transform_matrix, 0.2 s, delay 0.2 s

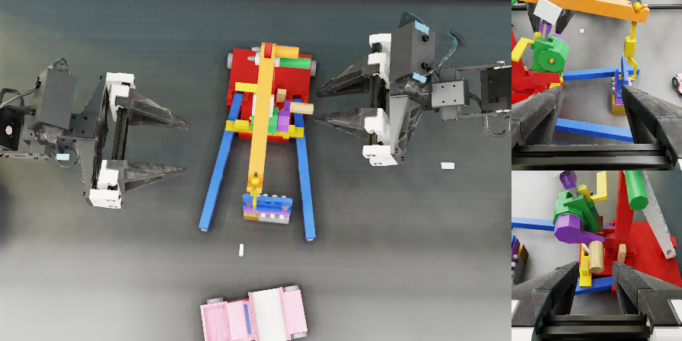R 130 -77 102, 7 90 -42, 100 -7 0, 29. L 62 95 128, -3 -99 -16, -100 3 2, 50. Camera -149 -10 780, 27 2 -96, 3 -100 -1
right matrix: 0.036 0.997 0.066 0.130 0.421 -0.075 0.904 -0.077 0.906 -0.005 -0.423 0.102; gripper: 0.029
left matrix: 0.013 -1.000 -0.028 0.062 -0.160 0.025 -0.987 0.095 0.987 0.017 -0.160 0.128; gripper: 0.050

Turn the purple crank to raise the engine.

right matrix: 0.036 0.997 0.067 0.132 0.424 -0.076 0.903 -0.068 0.905 -0.004 -0.425 0.095; gripper: 0.030
left matrix: 0.013 -0.999 -0.029 0.062 -0.159 0.027 -0.987 0.095 0.987 0.017 -0.158 0.128
